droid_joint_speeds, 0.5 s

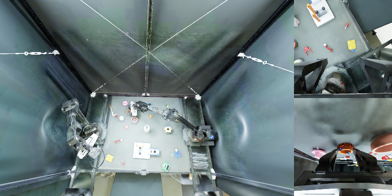R joints -25 59 -48 20 54 137, 226 170 24, -10 50 -86, -98 -18 1, 49. L joints -59 -36 16 11 94 -27, -147 332 334, -14 -29 -95, -86 51 -3, 64. Camera -196 16 1252, 43 -2 -90, 1 -100 3

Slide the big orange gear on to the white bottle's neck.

[0.02, -0.17, -0.06, -0.07, 0.20, -0.09, 0.39, 0.00, 0.00, 0.00, 0.00, 0.00, 0.00, 0.00]
